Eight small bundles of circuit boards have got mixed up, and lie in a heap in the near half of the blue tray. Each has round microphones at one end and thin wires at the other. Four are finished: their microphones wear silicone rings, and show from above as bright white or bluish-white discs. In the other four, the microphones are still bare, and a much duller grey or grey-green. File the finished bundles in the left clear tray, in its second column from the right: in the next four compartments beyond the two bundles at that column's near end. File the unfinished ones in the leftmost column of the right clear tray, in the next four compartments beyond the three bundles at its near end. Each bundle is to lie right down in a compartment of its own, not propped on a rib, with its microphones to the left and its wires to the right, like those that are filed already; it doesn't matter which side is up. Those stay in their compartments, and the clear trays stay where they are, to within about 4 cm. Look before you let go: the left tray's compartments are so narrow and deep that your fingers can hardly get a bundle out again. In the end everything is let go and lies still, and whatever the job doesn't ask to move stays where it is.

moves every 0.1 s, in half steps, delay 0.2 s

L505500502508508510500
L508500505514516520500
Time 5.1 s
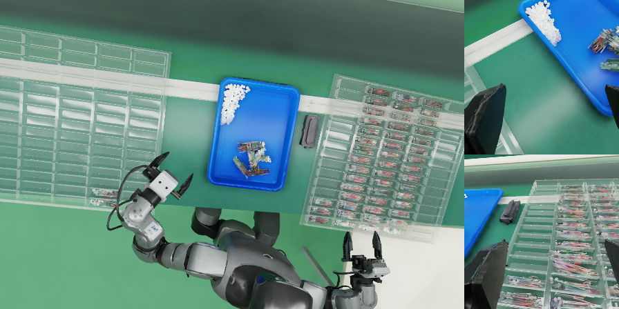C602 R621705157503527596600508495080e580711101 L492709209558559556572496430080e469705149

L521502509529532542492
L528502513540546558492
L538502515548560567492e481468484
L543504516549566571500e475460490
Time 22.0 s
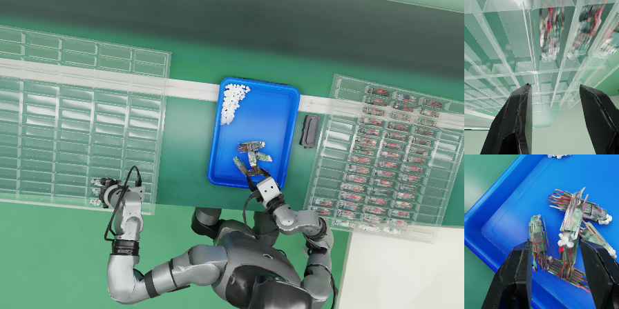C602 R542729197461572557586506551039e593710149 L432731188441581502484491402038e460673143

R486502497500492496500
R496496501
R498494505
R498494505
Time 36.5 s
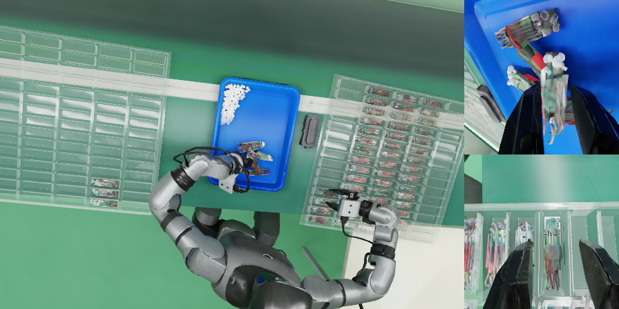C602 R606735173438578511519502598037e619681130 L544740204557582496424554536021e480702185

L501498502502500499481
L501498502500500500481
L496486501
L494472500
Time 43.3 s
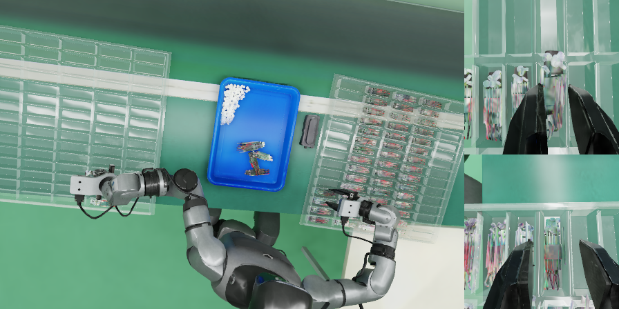C602 R606735173438578511520502598037e619681130 L429735196446584508517501599019e493698197

L501524497497500499490
L501524497e504496505
L499520498e504494505
L501516497
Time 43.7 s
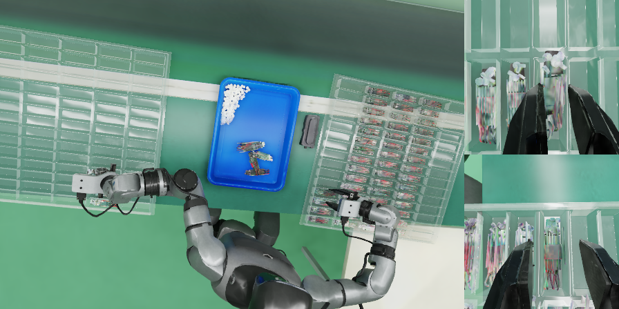C602 R606735173438578511520502598037e619681130 L430738197447585508517500599019e494699197

L500508496
L499504498
hold
hold
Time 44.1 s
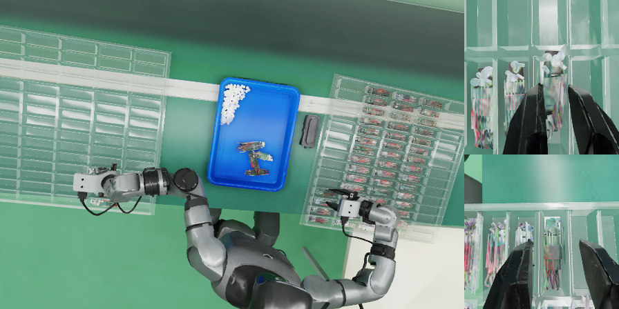C602 R606735173438578511520502598037e619681130 L429740196447585508517501599019e494698197

hold
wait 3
R483494511501494502500 L508502499499502498490
R468488521501488502500 L516502496499504498490
R431478542501474502500 L516502496
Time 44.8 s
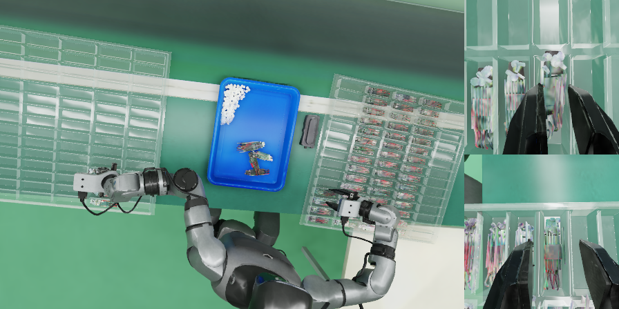C602 R606735174438578511519502598037e619681131 L430740196448585508517501599019e495698197

R403472553501462502500 L512500493
R382468550498452490500 L505498496
R376468540497446475500 L503498497
R382476522499444453500 L501498497500500500514
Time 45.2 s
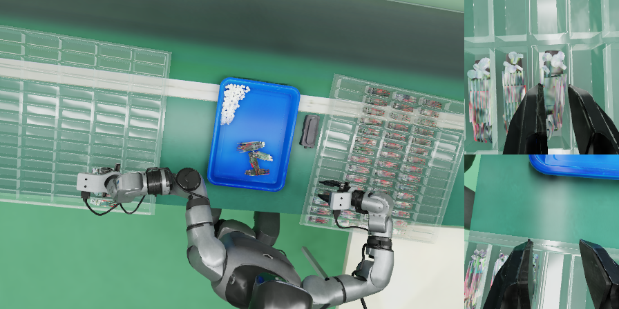C602 R593730182437577503503499600037e618680137 L432741196449585509519501598019e496699197

R395484511504444438500 L499498498500500500506
R420492510518448424500 L499484498
R440496517530452417500 L499470496
R458496540547452422500 L499458496
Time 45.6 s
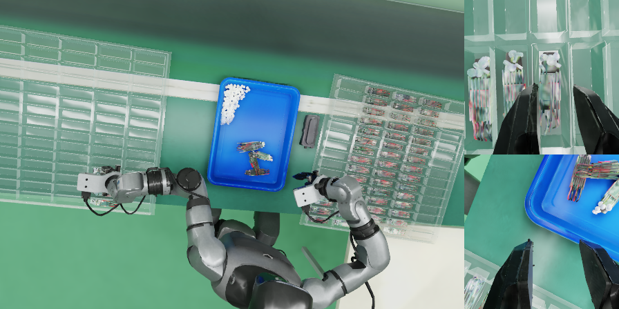C602 R571724188468594487463501593037e611675155 L432741196449585509519501598025e496699197

R465494559558448428500e415440578 L499454496
R463498575564438443500e420446559 L499470498498500501513
R455502578564430456500 L501486497498500501513
R441510568561420470500 L502496499498500501507
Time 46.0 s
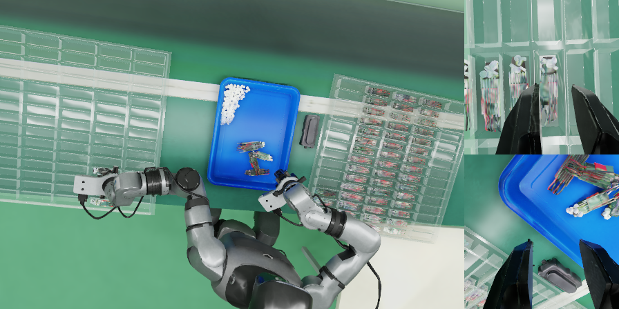C602 R564722196508599511436497577037e600667169 L432735196449585509519500598028e495697198

R424506560558412479500
R413498540552402486500
R406490524545396489500
R405488503536392488500
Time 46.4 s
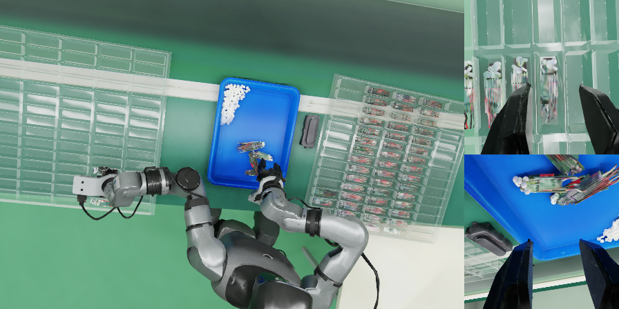C602 R551723208506584553405489529037e590662175 L432733196448585509519501598037e495697198

R406492490527388487500
R421510479518388485500e495486498
R438526473510390481500e494492500
R466532479505394474500
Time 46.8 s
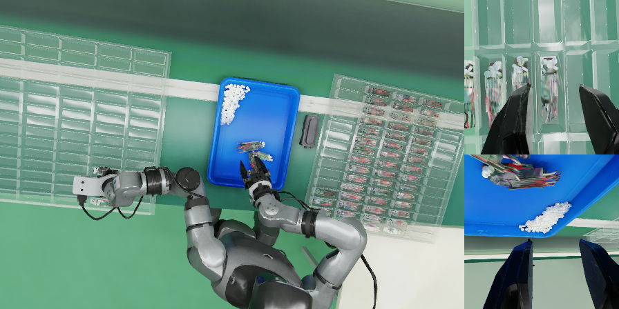C602 R535722207471575560408494462037e587658175 L432733196448585509519501598037e495697198

R485532484502398467500
R507528491497404458500
R525524499494408453500
R548520513493416443500
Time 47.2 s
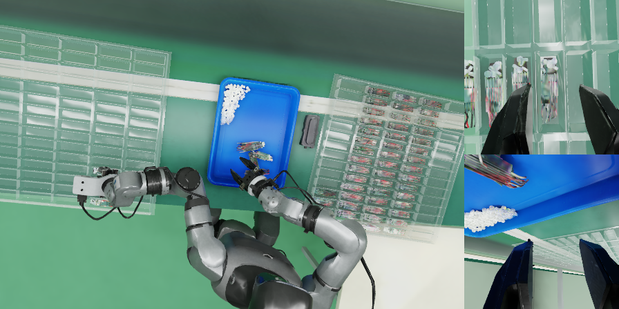C602 R530726204451580535447504415037e583655175 L432733196448585509519501598037e495697198

R563520525494422434500
R572516536498438430500
R574512546503450430500
R562508544504468445500
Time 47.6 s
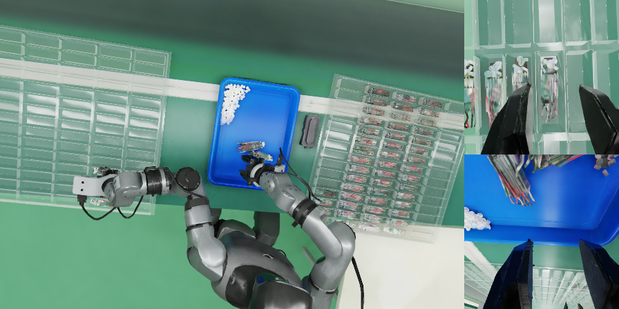C602 R536729204466594510491508401037e574652175 L432733196448585509519501598037e495697198

R552502540507480457500
R535498529507490474500
R523496521507496484500
R515496516505498492500
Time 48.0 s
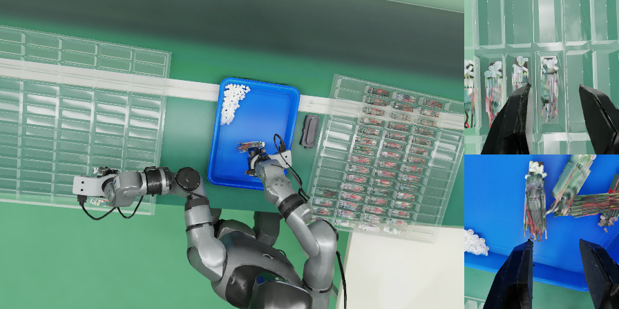C602 R544731209492600505514507401037e566654176 L432733196448585509519501598037e495697198

R512496515506498493500
R512496515506498493500
R511498513504498494500
R508498510
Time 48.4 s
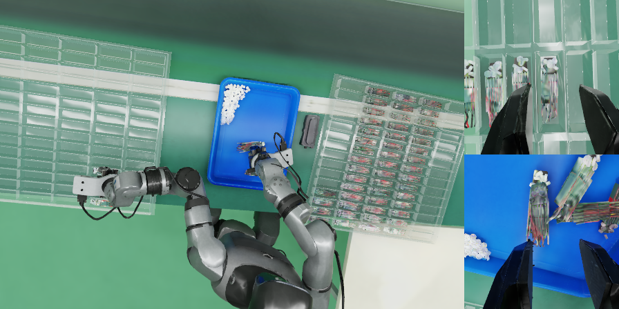C602 R545731210495600506515507401037e565654176 L432733196448585509519501598037e495697198

R504498505
hold
hold
hold
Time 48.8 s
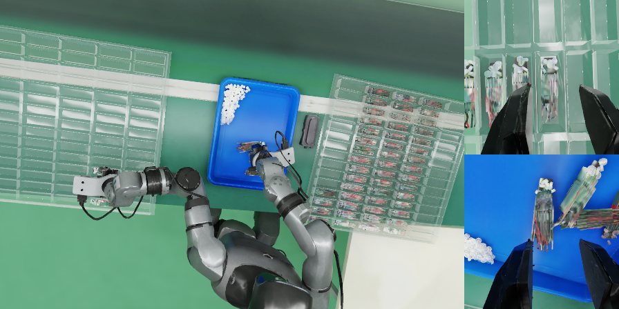C602 R546731211497600508516508402037e564655176 L432733196448585509519501598037e495697198

hold
R489508504503502497500
R476518509505504492500
R472524515510506492500
R476524516509508495500
R485526512507508495500
R490528513505506496500
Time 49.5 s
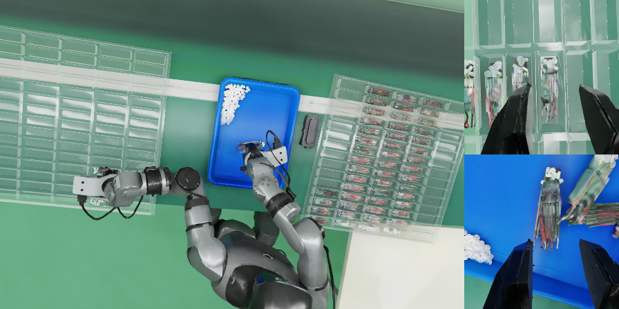C602 R542734212502599511517510402037e559658176 L432733196448585509519501598037e495697198

R498526511503506497500
R502524510
R505522509
R507520508
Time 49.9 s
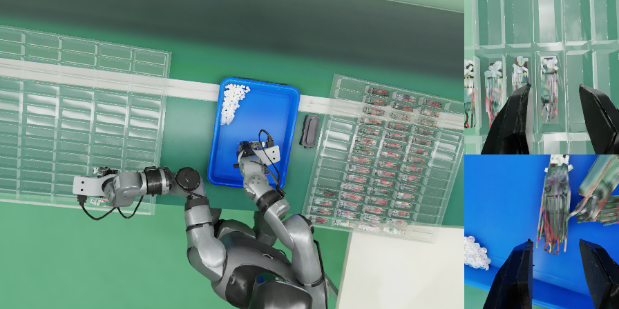C602 R540739213504599512516512402037e556664175 L432733196448585509519501598037e495697198

R505514507
R504510505
R503506503
R503504501
